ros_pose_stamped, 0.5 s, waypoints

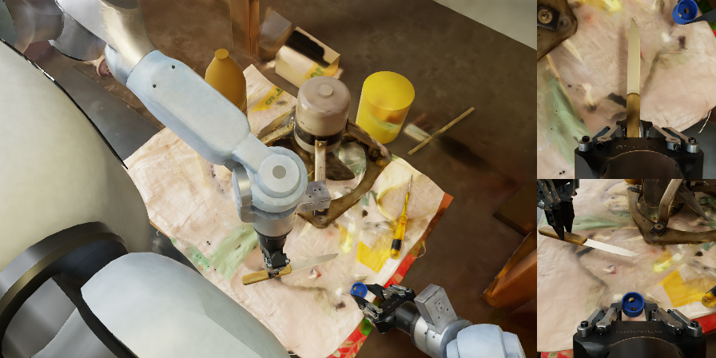R 360 -242 31, 16 68 -71, 97 -23 0, 30. L 277 -87 51, -9 -5 -99, -57 -81 10, 19. Camera 10 -300 959, 40 33 -86, 63 -77 0
right_pose: {position: {x: 0.3599, y: -0.2420, z: 0.0307}, orientation: {x: -0.727, y: -0.572, z: -0.298, w: 0.236}}
right_gripper: {position: 0.0298}
left_pose: {position: {x: 0.2774, y: -0.0874, z: 0.0510}, orientation: {x: 0.951, y: -0.304, z: -0.037, w: 0.039}}
left_gripper: {position: 0.0185}

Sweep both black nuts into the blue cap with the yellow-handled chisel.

right_pose: {position: {x: 0.3643, y: -0.2411, z: 0.0167}, orientation: {x: -0.729, y: -0.569, z: -0.301, w: 0.233}}
right_gripper: {position: 0.0227}
left_pose: {position: {x: 0.2822, y: -0.0680, z: 0.0190}, orientation: {x: 0.940, y: -0.340, z: -0.031, w: -0.008}}
left_gripper: {position: 0.0000}
